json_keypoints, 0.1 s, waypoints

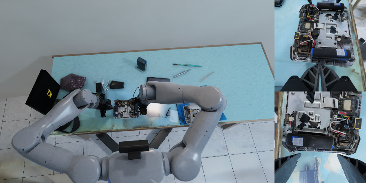R 344 -49 68, -1 20 -98, 100 5 0, 65. L 351 127 74, 1 -53 -85, -100 -3 0, 0. Camera -14 -10 1219, 38 -3 -93, -8 -100 -1
{"right": {"points": [345.3, -72.8, 185.4, 301.0, -50.8, 68.0, 386.3, -46.2, 67.8]}, "left": {"points": [349.2, 190.3, 176.1, 340.8, 126.6, 74.3, 360.8, 127.2, 74.2]}}

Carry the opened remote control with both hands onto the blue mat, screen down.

{"right": {"points": [353.4, -137.0, 191.9, 308.6, -111.7, 75.2, 394.8, -105.5, 75.4]}, "left": {"points": [353.8, 109.1, 180.0, 342.1, 43.2, 79.9, 362.1, 42.6, 79.9]}}
